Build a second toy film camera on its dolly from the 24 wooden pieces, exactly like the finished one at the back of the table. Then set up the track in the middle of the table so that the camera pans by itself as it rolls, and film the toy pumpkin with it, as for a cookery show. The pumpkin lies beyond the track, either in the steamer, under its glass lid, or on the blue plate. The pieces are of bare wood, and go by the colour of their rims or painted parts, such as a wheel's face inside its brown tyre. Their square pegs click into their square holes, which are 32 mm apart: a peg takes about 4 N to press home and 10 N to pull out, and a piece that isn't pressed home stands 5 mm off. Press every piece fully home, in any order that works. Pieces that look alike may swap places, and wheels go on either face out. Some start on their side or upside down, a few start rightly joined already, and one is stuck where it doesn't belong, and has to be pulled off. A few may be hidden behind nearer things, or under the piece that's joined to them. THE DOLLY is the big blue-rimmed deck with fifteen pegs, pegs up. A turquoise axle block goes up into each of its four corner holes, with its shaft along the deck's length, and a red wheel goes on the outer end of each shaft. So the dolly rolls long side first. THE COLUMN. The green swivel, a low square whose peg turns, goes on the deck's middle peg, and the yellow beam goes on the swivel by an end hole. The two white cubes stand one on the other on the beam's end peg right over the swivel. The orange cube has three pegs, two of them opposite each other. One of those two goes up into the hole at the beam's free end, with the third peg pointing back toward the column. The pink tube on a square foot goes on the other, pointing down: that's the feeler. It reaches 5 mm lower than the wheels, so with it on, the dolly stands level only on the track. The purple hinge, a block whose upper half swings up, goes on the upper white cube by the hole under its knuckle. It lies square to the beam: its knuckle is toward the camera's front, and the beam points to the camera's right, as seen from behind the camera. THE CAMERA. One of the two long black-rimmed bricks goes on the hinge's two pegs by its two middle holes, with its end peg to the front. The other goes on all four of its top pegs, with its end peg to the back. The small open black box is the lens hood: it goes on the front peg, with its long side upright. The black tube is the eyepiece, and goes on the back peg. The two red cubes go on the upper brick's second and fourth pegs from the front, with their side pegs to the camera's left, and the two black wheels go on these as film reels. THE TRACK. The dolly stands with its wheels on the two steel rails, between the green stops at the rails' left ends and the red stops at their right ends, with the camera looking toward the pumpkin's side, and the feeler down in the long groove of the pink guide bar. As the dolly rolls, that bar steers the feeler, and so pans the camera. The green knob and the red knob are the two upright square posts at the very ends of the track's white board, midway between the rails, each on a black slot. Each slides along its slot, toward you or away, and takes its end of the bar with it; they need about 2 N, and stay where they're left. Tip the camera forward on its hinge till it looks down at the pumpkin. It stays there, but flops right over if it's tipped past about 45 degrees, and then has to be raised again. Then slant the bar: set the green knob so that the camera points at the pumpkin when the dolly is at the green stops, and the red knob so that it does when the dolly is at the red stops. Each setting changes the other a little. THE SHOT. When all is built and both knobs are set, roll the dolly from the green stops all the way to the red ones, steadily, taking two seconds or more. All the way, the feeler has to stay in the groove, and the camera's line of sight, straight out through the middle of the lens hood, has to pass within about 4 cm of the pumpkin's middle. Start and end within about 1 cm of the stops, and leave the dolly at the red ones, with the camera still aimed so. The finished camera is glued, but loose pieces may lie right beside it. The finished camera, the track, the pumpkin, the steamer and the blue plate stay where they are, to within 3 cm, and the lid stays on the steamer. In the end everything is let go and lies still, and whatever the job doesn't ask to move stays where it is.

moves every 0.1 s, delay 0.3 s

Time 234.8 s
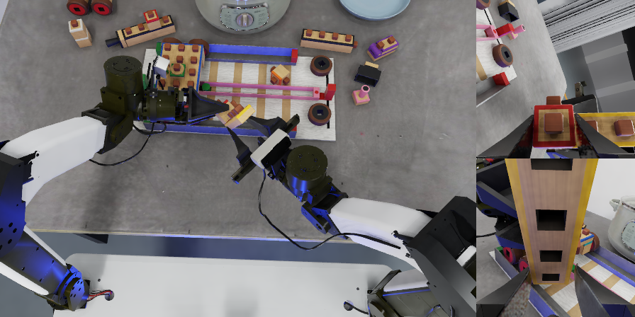C570 R493659331432515572571489569033 L491655335598518504519408466031

R500497500501500501470
R500497500
R499497500
R499497500
R500497500
R500497500
R499497500
R499497500
R500497500
R500497500
R499497500
R499497500
R500497500
R500497500
R499497500
R499497500
R499497500
R500497500
R500497500
R499497500
R499497500
R500497500
R500497500
R499497500
R500497500
R500497500
R500498500 L500499500
R500499500500500500490 L499499501
R501501499 L498499504501499500490
R502504499499500499490 L498497505501498500490
R503506499498501499490 L497496508502497500490
R503509498498501498490 L495496511503496500490
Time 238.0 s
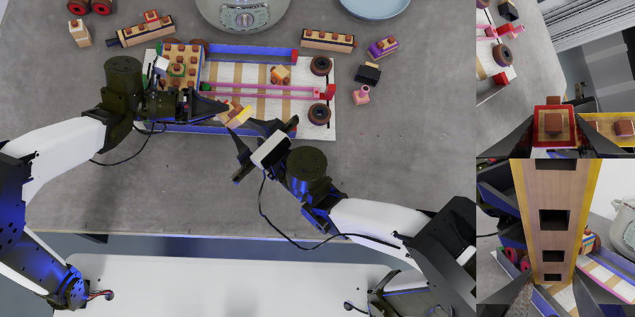C570 R493659331432515572571489570031 L491655335598518503518408467031

R504511498497501497490 L494495513503495500490
R505513498496501497490 L493494516504494501490
R506516498495501496490 L492493519505492501490
R506519497495501495490 L491493521506491501490
